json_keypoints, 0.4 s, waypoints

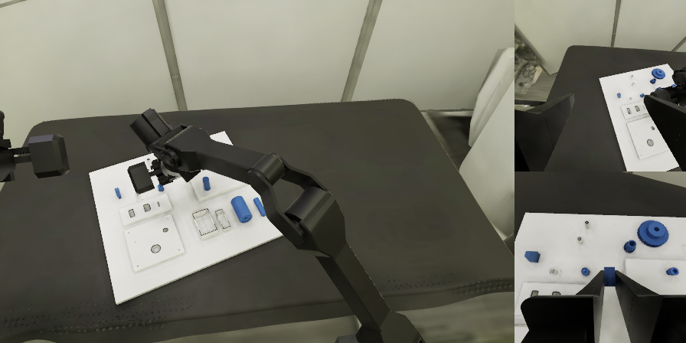R 468 114 79, 58 19 -79, 32 -95 0, 10. L 350 324 277, 76 0 -65, 1 -100 1, 86. Camera -119 0 707, 66 -10 -75, -15 -99 0
{"right": {"points": [398.1, 90.8, 173.6, 463.3, 128.2, 78.9, 472.8, 100.1, 78.9]}, "left": {"points": [258.7, 324.3, 355.5, 350.3, 271.2, 278.1, 349.2, 377.2, 276.6]}}

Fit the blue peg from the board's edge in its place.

{"right": {"points": [363.1, 136.2, 161.9, 429.1, 169.9, 66.7, 436.6, 146.0, 66.7]}, "left": {"points": [258.4, 333.9, 355.9, 349.7, 280.9, 278.0, 349.4, 386.9, 277.6]}}
